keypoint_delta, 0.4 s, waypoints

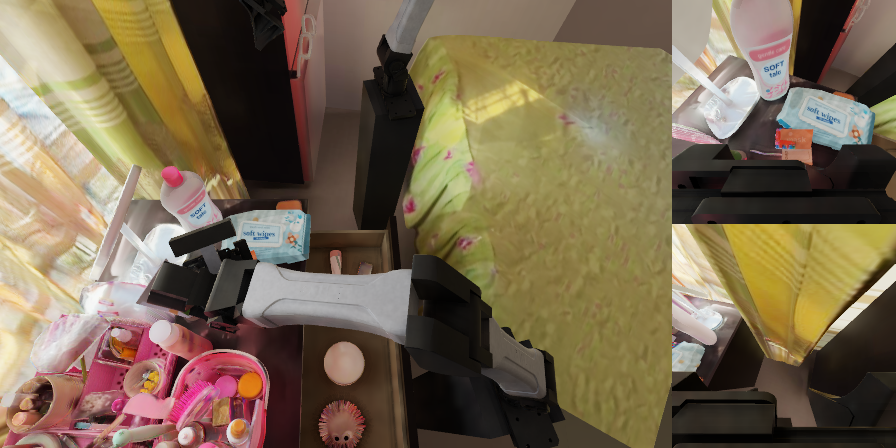R -167 486 729, -71 69 -16, -22 0 98, 74. L -189 644 215, -28 74 62, 91 1 40, 54. Camera 714, 0 88 47, 100 0 0

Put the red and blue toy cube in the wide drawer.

L499509506501503497508504502
